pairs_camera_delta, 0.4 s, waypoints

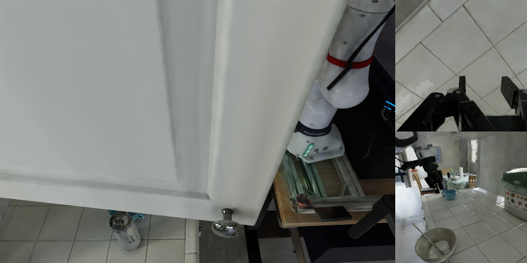R -101 25 867, -23 63 75, -62 50 -61, 45. Camera 819, 0 -66 -75

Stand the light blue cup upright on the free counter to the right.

position x=-87 y=+124 z=-67 rotation rx=-6.3 ry=-9.3 rz=-10.4 grip=-1
